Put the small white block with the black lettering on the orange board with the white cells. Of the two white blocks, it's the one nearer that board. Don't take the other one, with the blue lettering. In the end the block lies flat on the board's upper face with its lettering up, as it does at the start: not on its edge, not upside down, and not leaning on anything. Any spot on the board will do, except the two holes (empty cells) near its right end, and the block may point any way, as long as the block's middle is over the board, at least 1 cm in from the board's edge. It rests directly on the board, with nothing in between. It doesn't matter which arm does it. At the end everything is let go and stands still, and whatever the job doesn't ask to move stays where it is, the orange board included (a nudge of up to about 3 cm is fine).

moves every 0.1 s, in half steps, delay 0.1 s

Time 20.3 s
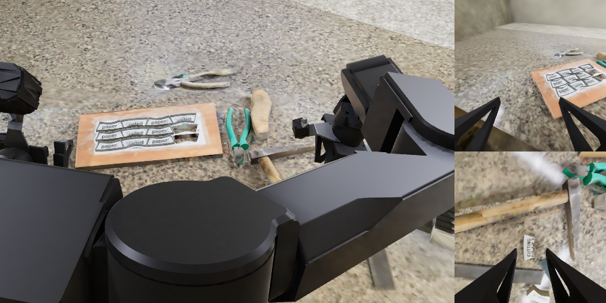C547 R538696416466594496487499599049e556612357 L407686432520537591598498479099e371682316

R501520497e491500510
R503522497e490500512
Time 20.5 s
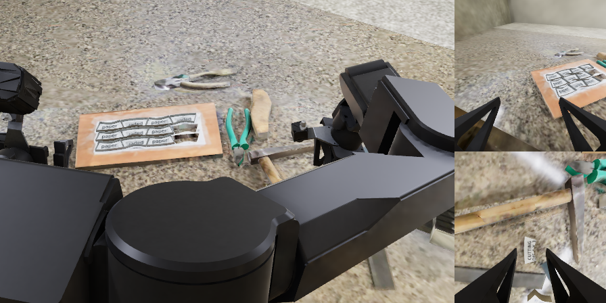C547 R537697416465594497488499599049e556612358 L407686432520537591598498479099e371682316

R511524494494502496500
R508516504
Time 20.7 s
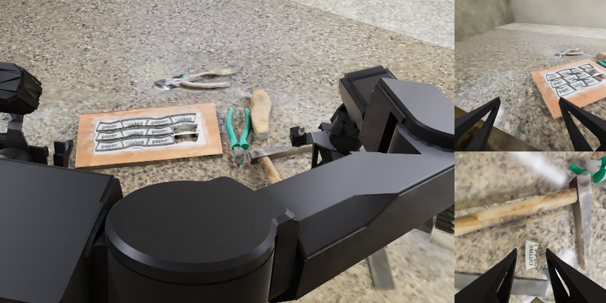C547 R537699415465594496488500599049e555612358 L407686432520537591598498479099e371682316

R503518503
R504514501
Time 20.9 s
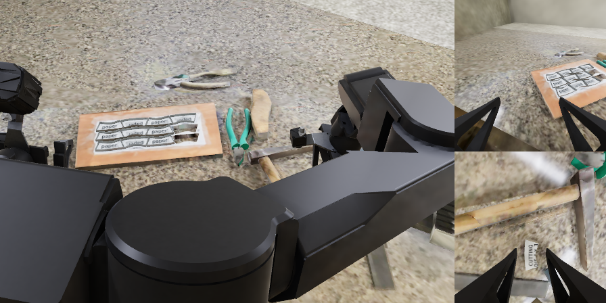C547 R537700416466594496488500599049e554612359 L407686432520537591598498479099e371682316

R507512495
R507510495
